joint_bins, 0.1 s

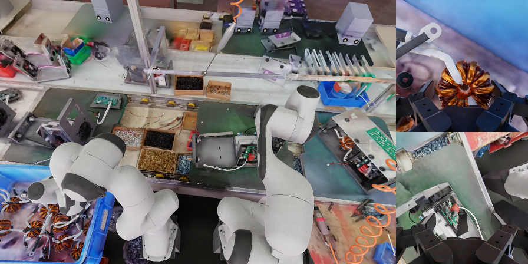R joints -13 -46 -7 -139 -6 93 56, 280 -331 370, -1 -2 -100, -87 49 0, 85. L joints 35 11 38 -144 -48 157 41, 132 674 34, 22 12 -97, 49 -87 0, 85. Camera -193 14 1195, 54 0 -84, 2 -100 1

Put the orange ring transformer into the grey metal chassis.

128 128 128 128 128 128 128 255 127 128 128 128 129 129 127 135
